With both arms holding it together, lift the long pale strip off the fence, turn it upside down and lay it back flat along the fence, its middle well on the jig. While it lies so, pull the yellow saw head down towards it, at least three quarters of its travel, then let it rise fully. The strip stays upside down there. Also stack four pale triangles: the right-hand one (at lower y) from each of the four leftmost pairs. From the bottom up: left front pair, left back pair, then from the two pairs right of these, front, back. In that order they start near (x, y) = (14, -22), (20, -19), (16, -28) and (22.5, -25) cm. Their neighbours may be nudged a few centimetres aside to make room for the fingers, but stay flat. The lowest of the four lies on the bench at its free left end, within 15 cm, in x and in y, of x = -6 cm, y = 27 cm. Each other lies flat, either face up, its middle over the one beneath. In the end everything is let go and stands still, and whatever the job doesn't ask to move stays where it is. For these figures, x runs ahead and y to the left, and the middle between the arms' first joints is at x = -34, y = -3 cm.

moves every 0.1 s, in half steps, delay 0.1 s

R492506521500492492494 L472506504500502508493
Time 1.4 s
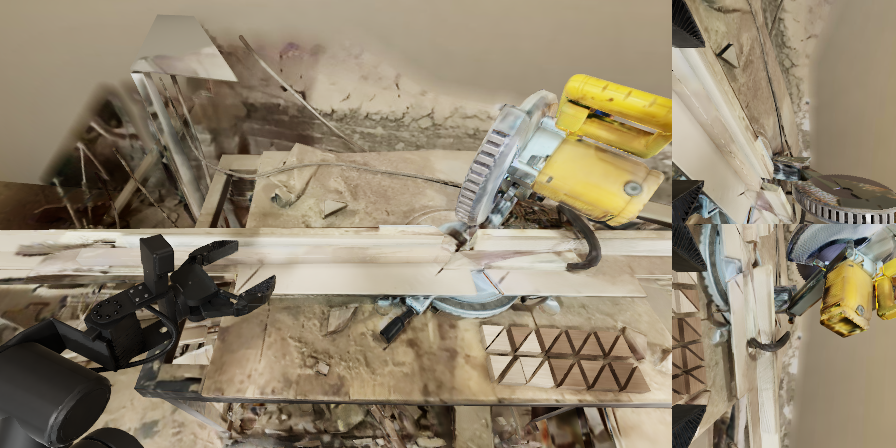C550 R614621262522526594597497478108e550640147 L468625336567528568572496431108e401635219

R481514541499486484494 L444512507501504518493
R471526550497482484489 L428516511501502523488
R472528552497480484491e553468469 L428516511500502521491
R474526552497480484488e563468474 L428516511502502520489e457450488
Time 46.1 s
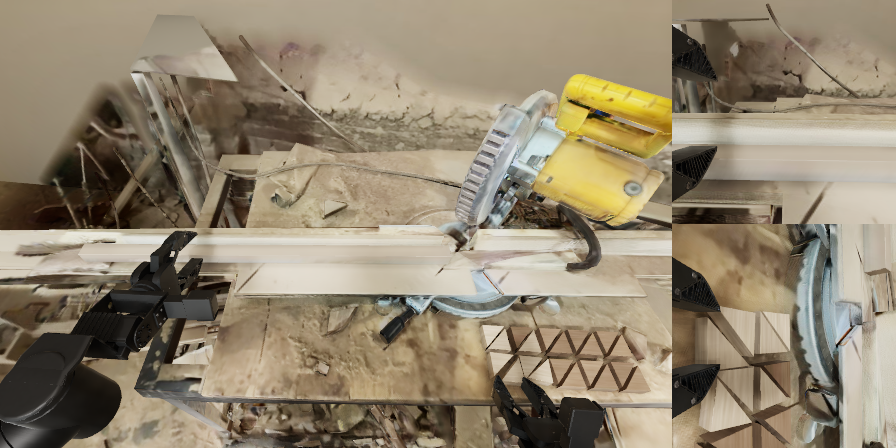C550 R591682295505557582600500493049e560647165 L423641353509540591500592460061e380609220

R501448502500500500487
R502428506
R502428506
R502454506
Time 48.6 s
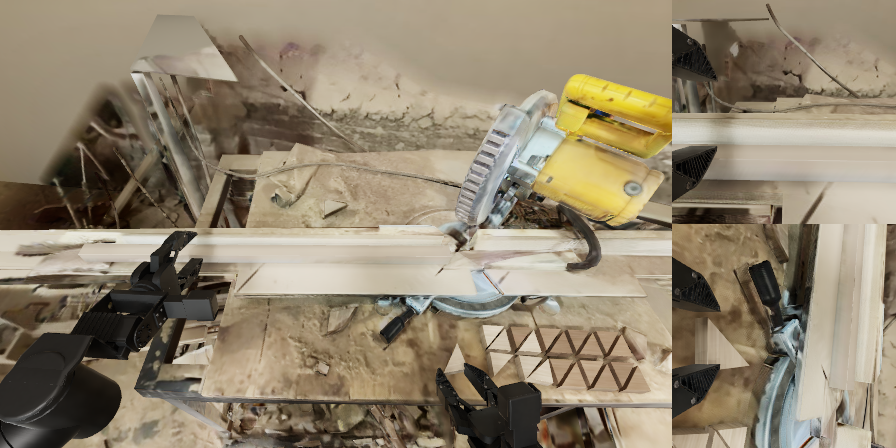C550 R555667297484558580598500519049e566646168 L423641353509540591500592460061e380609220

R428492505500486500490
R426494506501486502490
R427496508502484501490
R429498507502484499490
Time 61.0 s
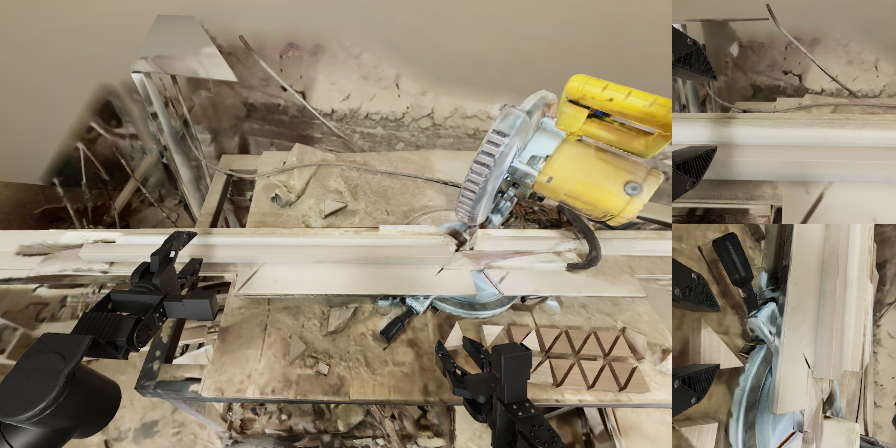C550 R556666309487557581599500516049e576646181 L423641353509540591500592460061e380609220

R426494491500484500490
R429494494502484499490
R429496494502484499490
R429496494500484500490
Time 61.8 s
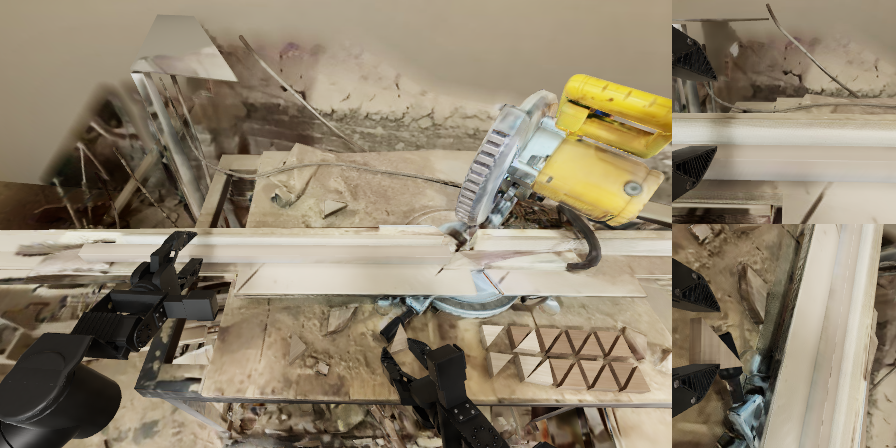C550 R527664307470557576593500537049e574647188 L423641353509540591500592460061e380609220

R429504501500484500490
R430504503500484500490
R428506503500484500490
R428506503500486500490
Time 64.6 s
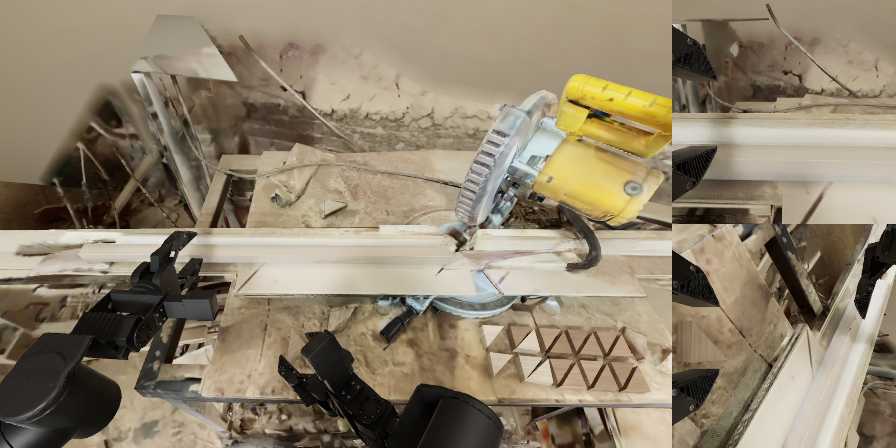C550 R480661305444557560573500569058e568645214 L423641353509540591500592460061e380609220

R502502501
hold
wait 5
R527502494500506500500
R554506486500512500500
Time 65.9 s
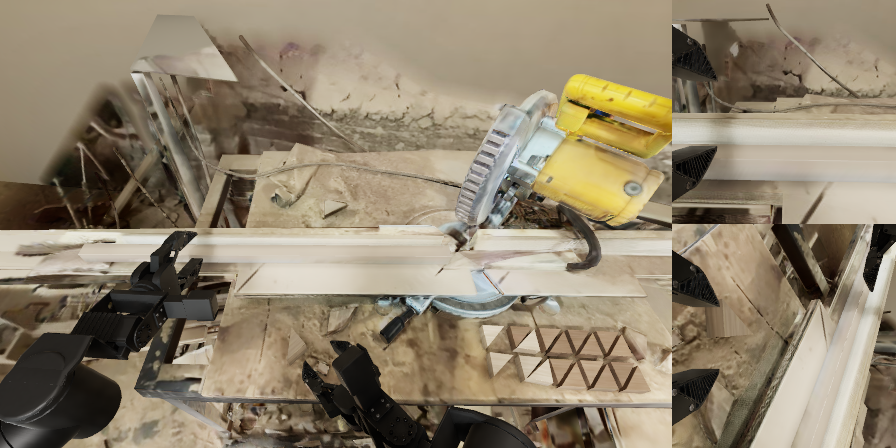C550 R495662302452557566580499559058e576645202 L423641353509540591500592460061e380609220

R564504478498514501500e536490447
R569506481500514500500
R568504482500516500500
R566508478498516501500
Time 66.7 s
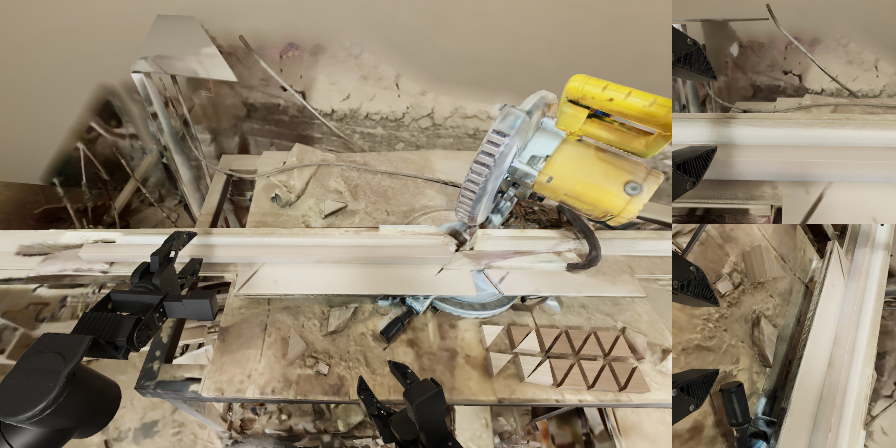C550 R521664295465557575590500543058e586640181 L423641353509540591500592460061e380609220

R566508478498516501500
R567506480500516500500
R565508480500514500500
R568508482500514500500
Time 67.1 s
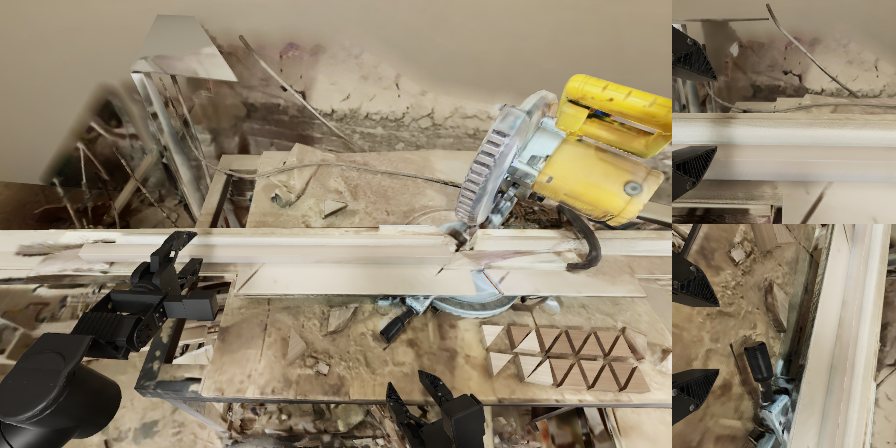C550 R534665291473557578595500533058e590635170 L423641353509540591500592460061e380609220

R567508480498514501500e504476451
R565508480498514499500e501478454
R566506484500516500500
R567508486500516500500
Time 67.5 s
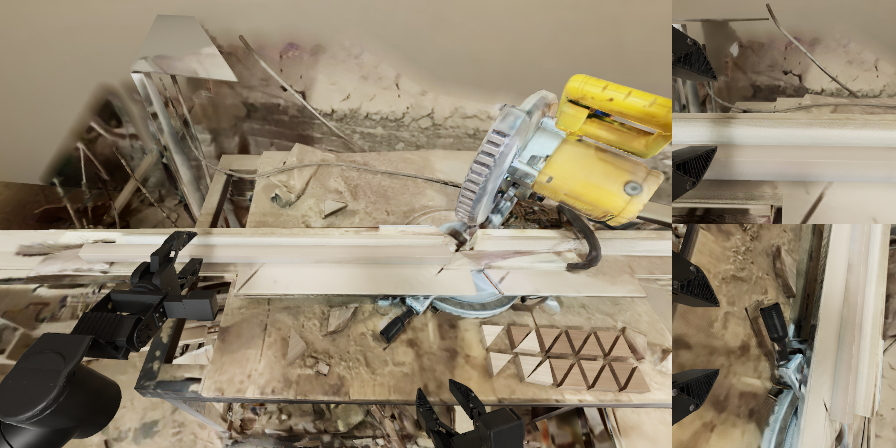C550 R550665288482556581598500521058e592629160 L423641353509540591500592460061e380609220

R569512485498516501500
R569510487498514501500
R571510487498514499500
R571510487498516499500
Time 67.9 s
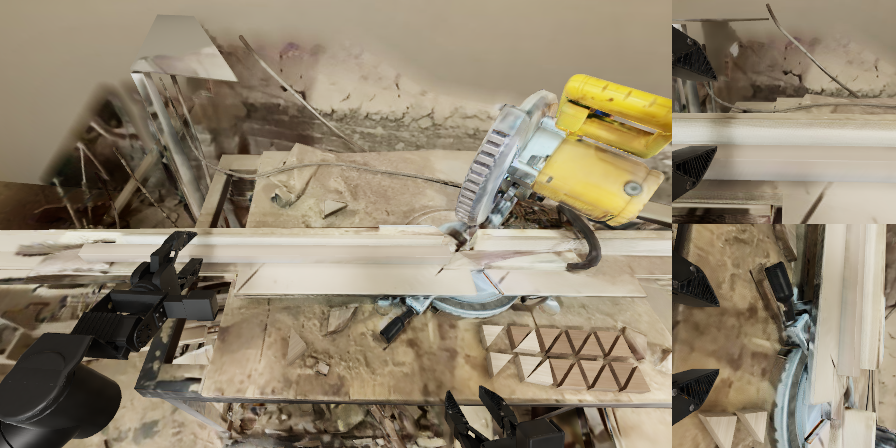C550 R564667286491557582599500511058e592625154 L423641353509540591500592460061e380609220

R570508489498516501500
R570508489500516500500
R570508489500516500500
R569510485498516501500
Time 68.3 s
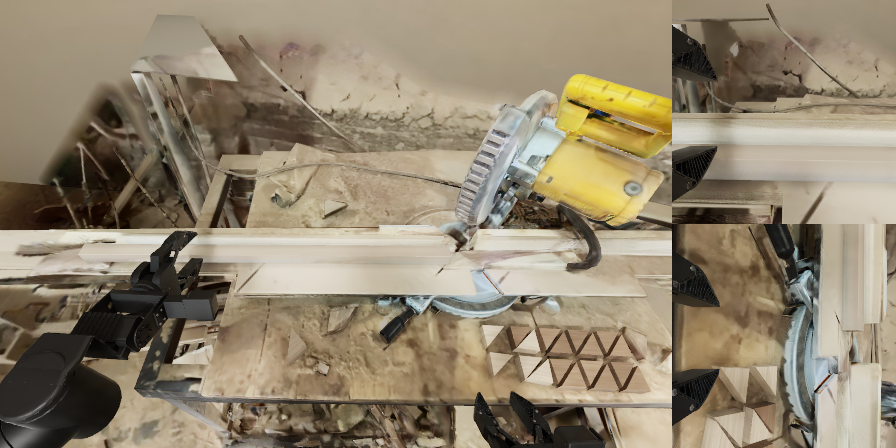C550 R578668285500557582600500500058e592622150 L423641353509540591500592460061e380609220

R569508487498516501500
R570508489500514500500
R564506491500514500500e482506489
R555508489498512499500e483510493
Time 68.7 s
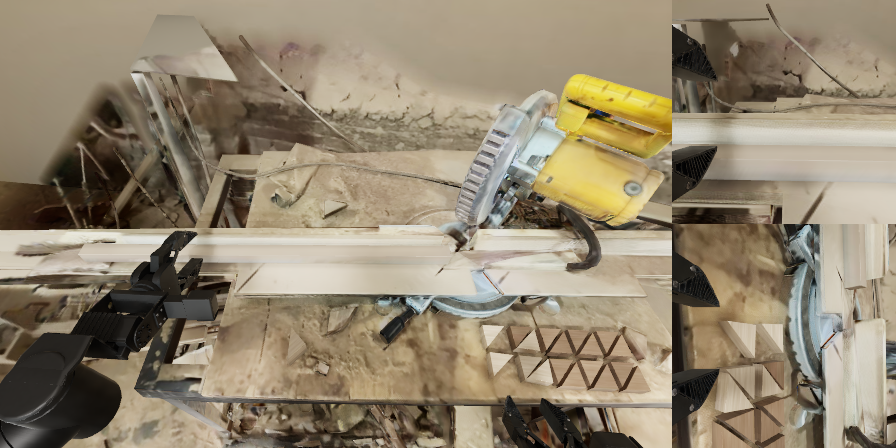C550 R591669283508557582599500490058e590621147 L423641353509540591500592460061e380609220

R544504493500510500500
R526502496500506500500
R520504496500506500500
R522502496
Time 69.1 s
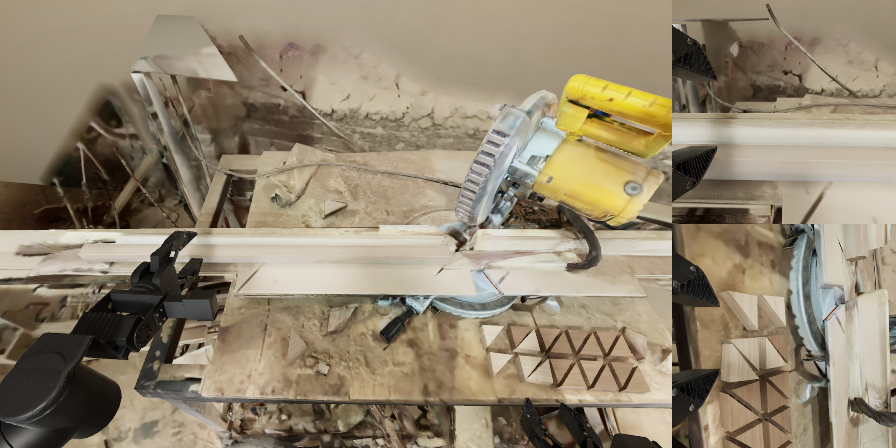C550 R597670282512557581599500485058e589622146 L423641353509540591500592460061e380609220

R524502495500504500500
R520502496500504500500
R513502496
R513502496500504500500
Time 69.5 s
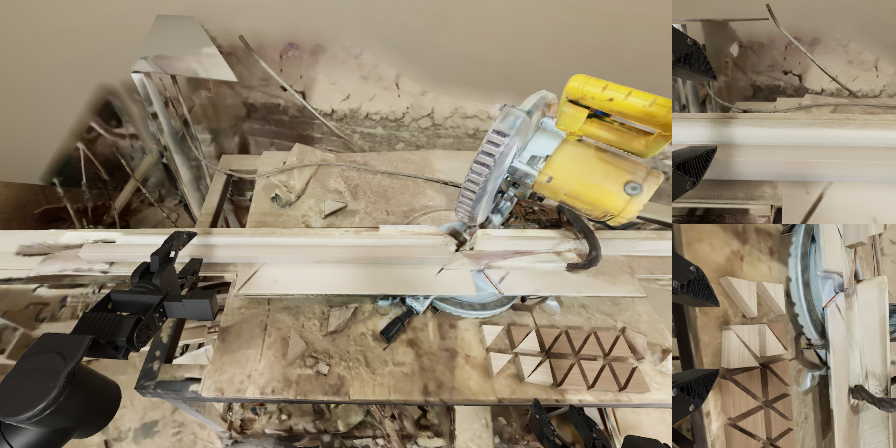C550 R601670281514557581599500483058e588622146 L423641353509540591500592460061e380609220

R513502496
R513502496498504501500
R511502497
R506500500
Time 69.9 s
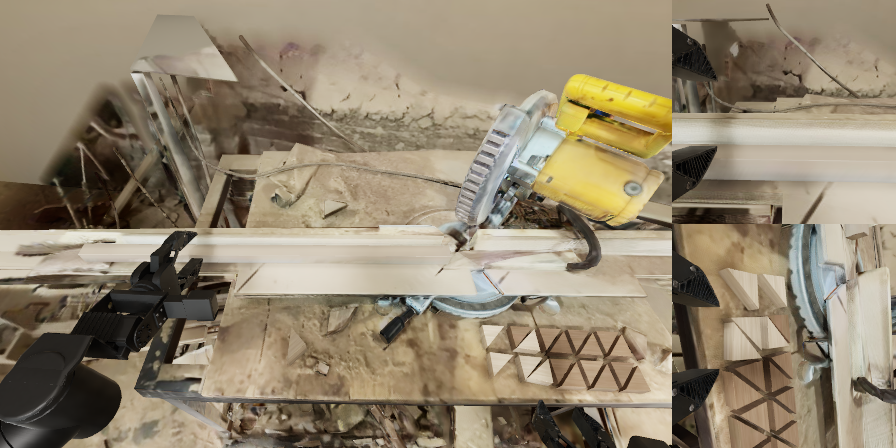C550 R603671281516558580598500481058e588622147 L423641353509540591500592460061e380609220

hold
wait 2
R502514520
R504528541
R505532551
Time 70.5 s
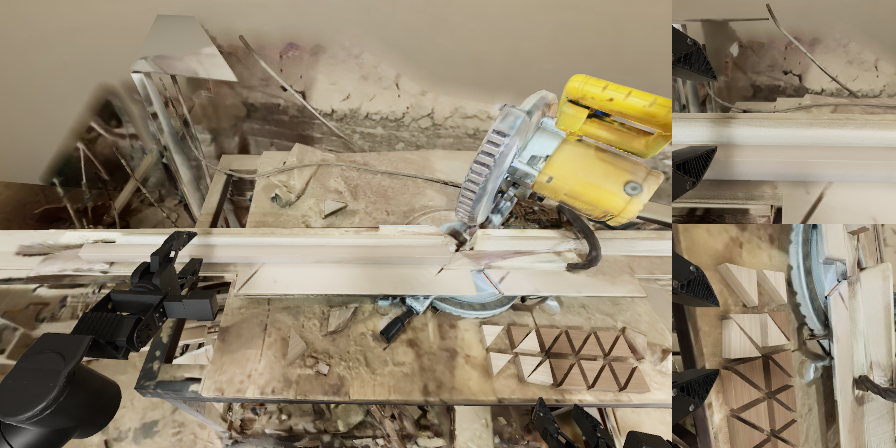C550 R604674284516558580598500480058e589624150 L423641353509540591500592460061e380609220

R503530551
R503532543
R502536535
R503524530
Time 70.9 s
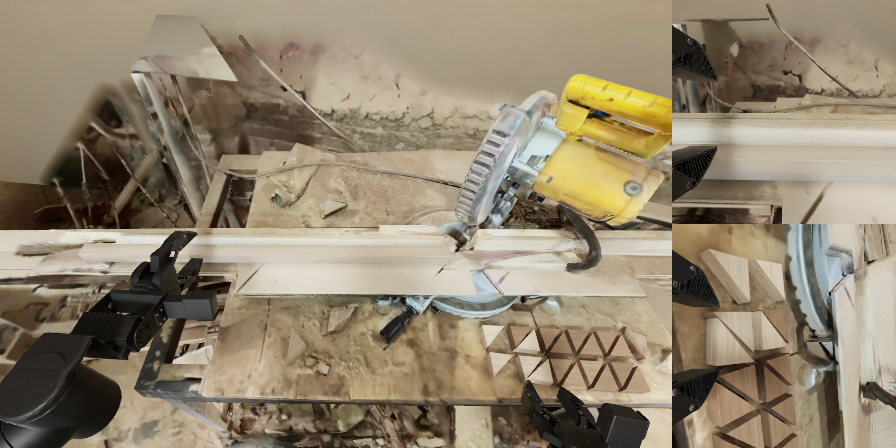C550 R605681293516558580598500480058e590630158 L423641353509540591500592460061e380609220

R502510529
R502500520502500499477
R499500509502500499477
R496500501500500500483
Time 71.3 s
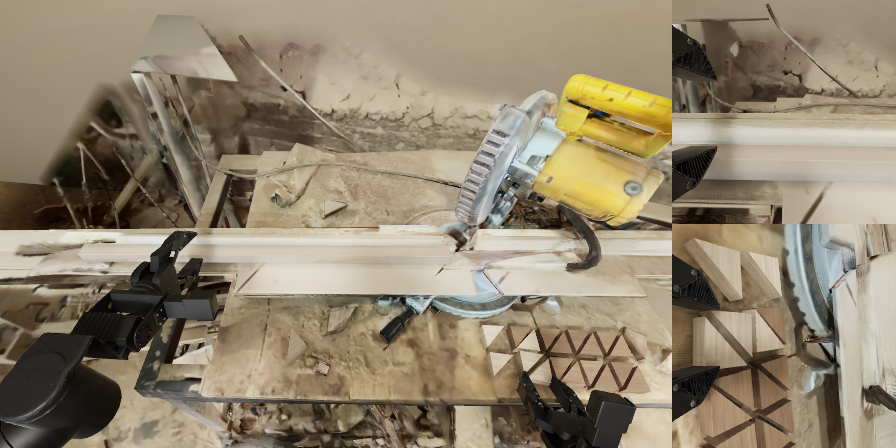C550 R606682297517557580598500480049e589632162 L423641353509540591500592460061e380609220

R498500499500500500487
R500476500500500500487
R500452500500500500487
R502432501
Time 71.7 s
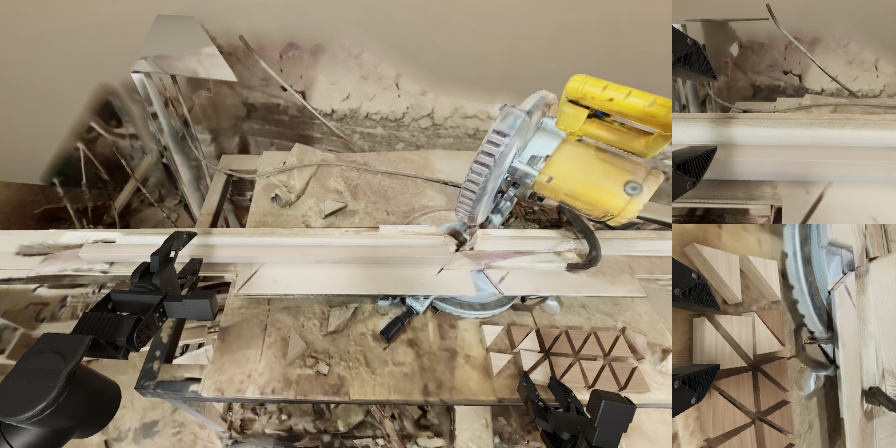C550 R605680296516558580598500480049e590632162 L423641353509540591500592460061e380609220

R503430503
R503456503e499502504
R503480503e495506504
R498496501
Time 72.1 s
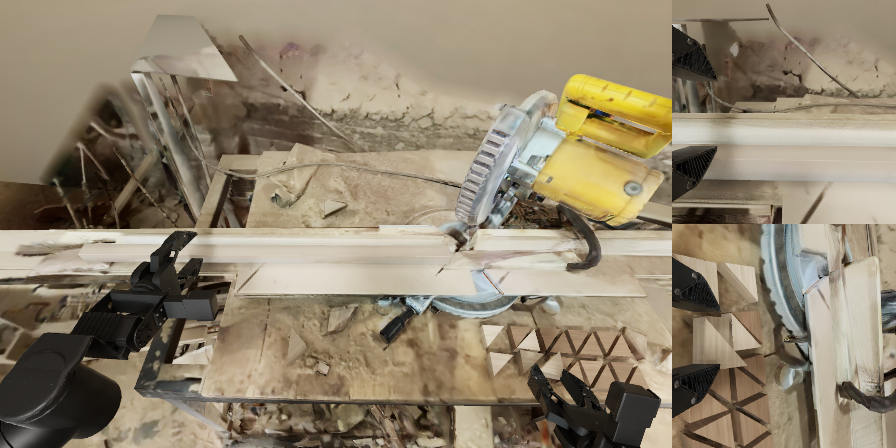C550 R605670296517557580598500480049e591631162 L423641353509540591500592460061e380609220

hold
hold
hold
hold
hold
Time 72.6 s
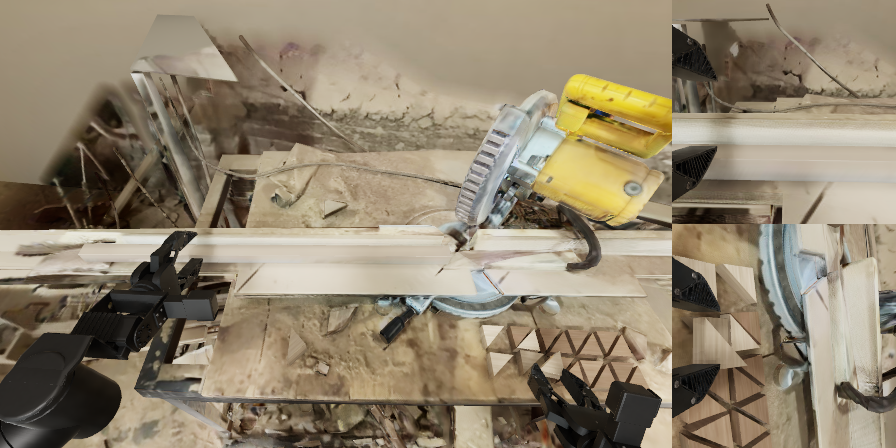C550 R605670297517557580598500480049e591631163 L423641353509540591500592460061e380609220

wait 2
R471496500500494500490
R442494503500488500490
R427494501498484501490
R429494501498484501490
R430490503500484500490
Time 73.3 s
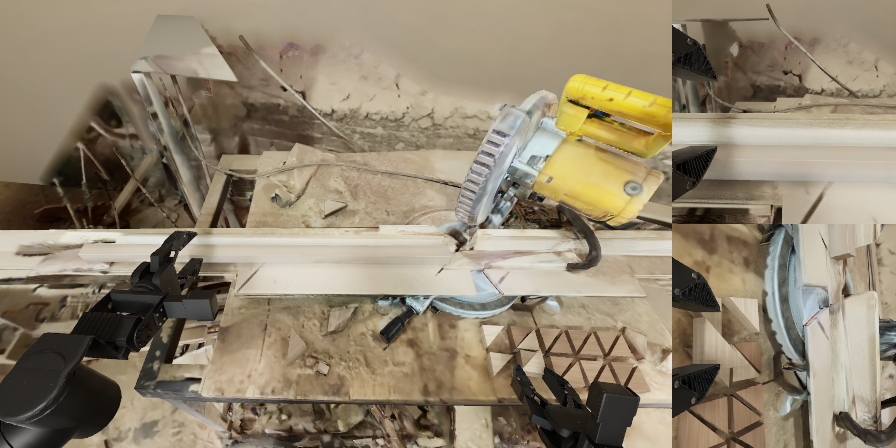C550 R593668297509558581599500489049e591631163 L423641353509540591500592460061e380609220

R430490503500486500490
R430490503502486499490
R428490505502484499490
R426492504500484500490
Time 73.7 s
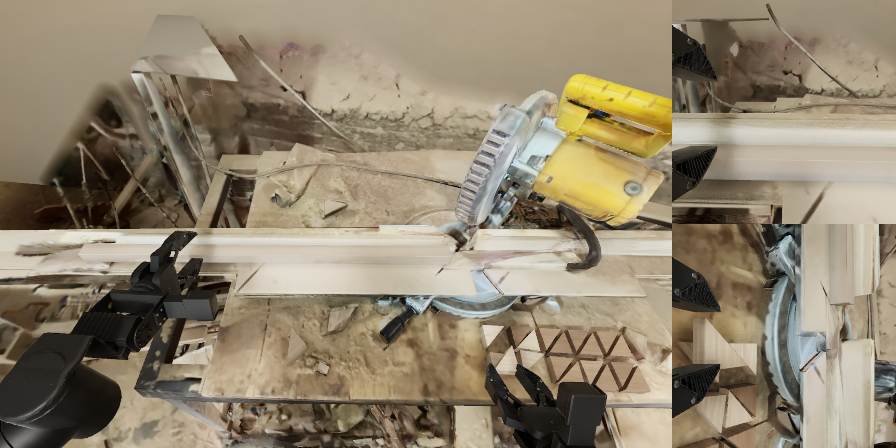C550 R580667297501557582600500498049e591632163 L423641353509540591500592460061e380609220

R428490503500484500490e491516517
R428488503500484500490e489518518
R428488505501486502490
R428488505502486499490
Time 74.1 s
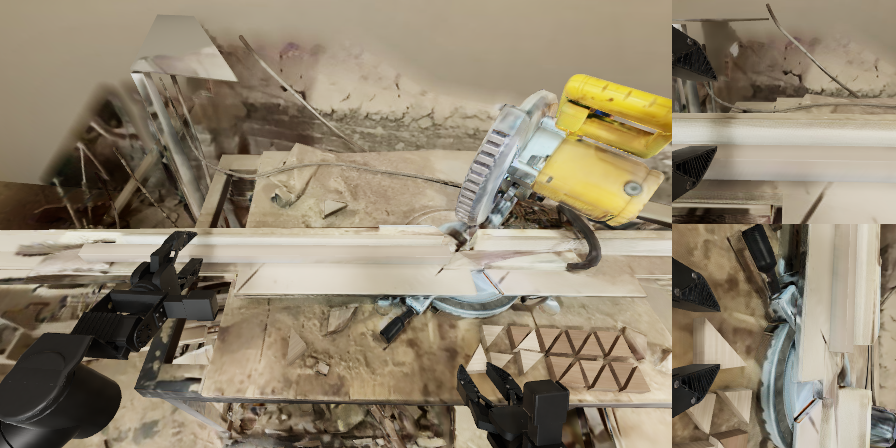C550 R564665297491558581599500511049e589634167 L423641353509540591500592460061e380609220

R428488505502484499490
R426490506500484500490
R429490507500486500490
R427490508502484501490
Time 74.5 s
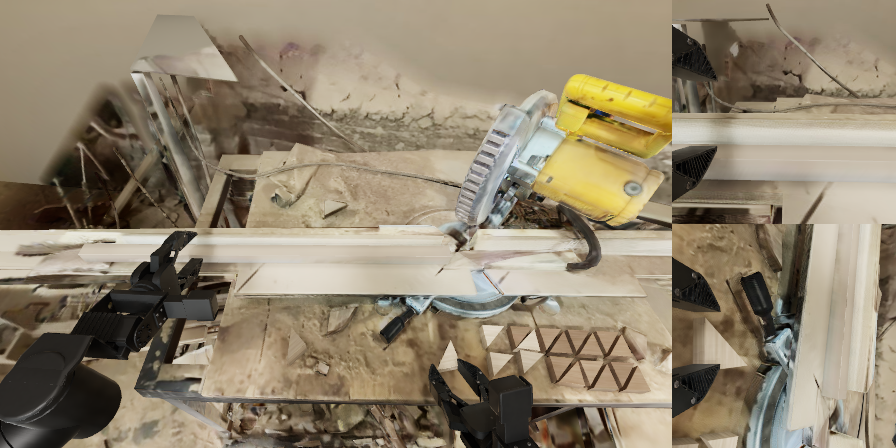C550 R549664298483558580598500521049e588637172 L423641353509540591500592460061e380609220

R427492508502484499490
R427494508500484500490
R426492510500484500490
R431494513502486499490
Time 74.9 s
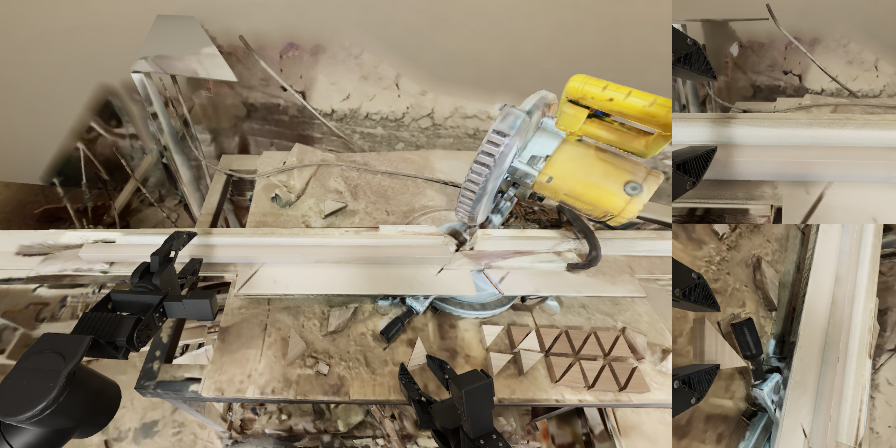C550 R536663299475558578595500530049e586640179 L423641353509540591500592460061e380609220

R431498513502486499490
R430502511500484500490
R429500513500484500490
R431500515500486500490e475514547
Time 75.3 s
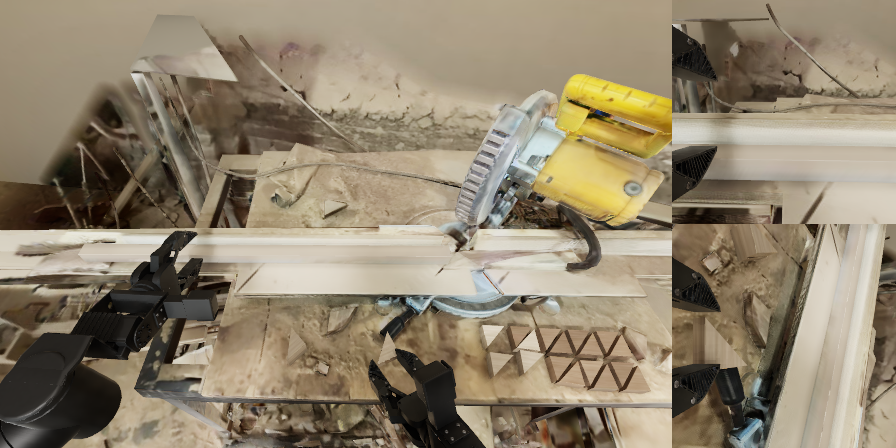C550 R521662301466557575591500541049e582643188 L423641353509540591500592460061e380609220

R429500513500486500490
R429502513500484500490
R429502513500484500490
R431502515500486500490
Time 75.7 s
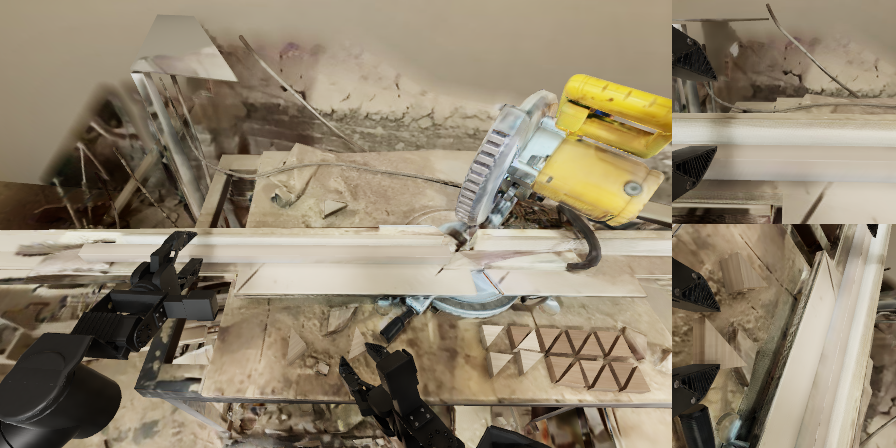C550 R508663304459557571587500550049e578645196 L423641353509540591500592460061e380609220

R429502513500484500490
R431502513499484498490
R431502513499486498490
R429500513500486500490
